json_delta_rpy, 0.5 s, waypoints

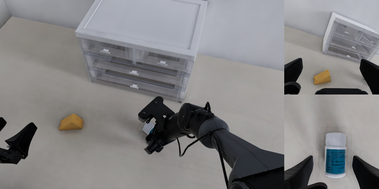R 328 -39 35, 14 36 -92, 90 -43 -3, 67. L 181 276 197, 98 -9 -18, -3 -95 32, 98. Camera 33 -78 692, 53 16 -83, 28 -96 0

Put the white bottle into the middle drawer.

{"right": {"position": {"x": 9.3, "y": 9.0, "z": -18.0}, "rotation": {"roll": 0.1, "pitch": -1.5, "yaw": -0.5}, "grip": 0.67}}
